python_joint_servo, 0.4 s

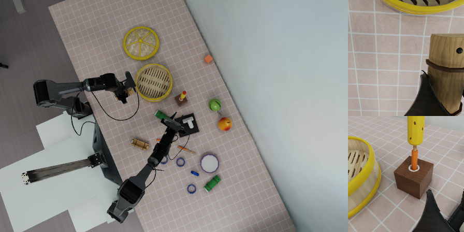R joints 29 124 -76 -26 -21 24, 487 25 94, 70 59 -41, 62 -78 -6, 34. L joints -9 85 -62 0 69 -9, 266 256 129, 2 -1 -100, 1 -100 1, 38. Camera 407 -88 1199, 5 11 -99, 91 -42 0
right.servo_j([0.510, 2.160, -1.319, -0.458, -0.362, 0.423])
right.gripper.move(0.034)
left.servo_j([-0.155, 1.482, -1.075, -0.003, 1.207, -0.164])
left.gripper.move(0.038)

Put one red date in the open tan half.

right.servo_j([0.500, 2.045, -1.499, -0.153, 0.511, 0.503])
left.gripper.move(0.031)
